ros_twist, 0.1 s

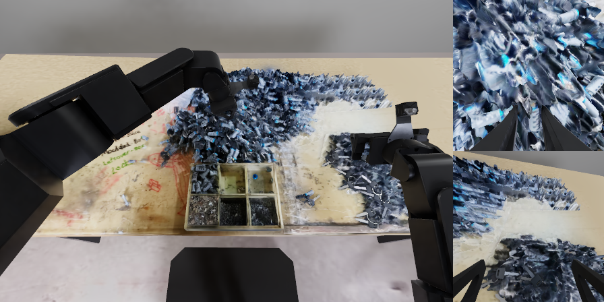R 511 -352 140, 82 -12 -56, -2 -98 18, 99. L 622 20 95, 6 -27 -96, -98 -18 -1, 27. Base. Camera 217 23 567, 50 1 -87, 1 -100 0

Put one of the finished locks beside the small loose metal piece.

right_twist: {linear: {x: 0.000, y: 0.000, z: 0.000}, angular: {x: 0.00, y: 0.00, z: 0.00}}
right_gripper: {position: 0.099}
left_twist: {linear: {x: -0.007, y: 0.000, z: -0.009}, angular: {x: 0.00, y: 0.00, z: 0.00}}
left_gripper: {position: 0.028}
cmd_vel: {linear: {x: 0.000, y: 0.000}, angular: {z: 0.00}}
